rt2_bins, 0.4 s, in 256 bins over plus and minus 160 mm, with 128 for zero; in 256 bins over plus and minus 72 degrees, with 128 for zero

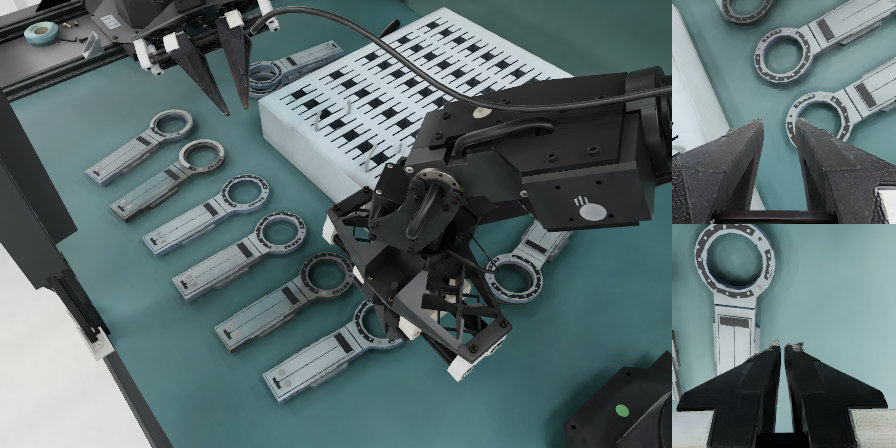R -119 -225 89, -1 10 -100, 1 -100 -10, 0. L -85 80 118, -17 -74 -65, -87 42 -25, 16. Camera -301 -386 510, 39 51 -77, 79 -62 -1

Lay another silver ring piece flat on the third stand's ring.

0 129 128 128 128 128 128 255 171 118 119 117 152 157 192
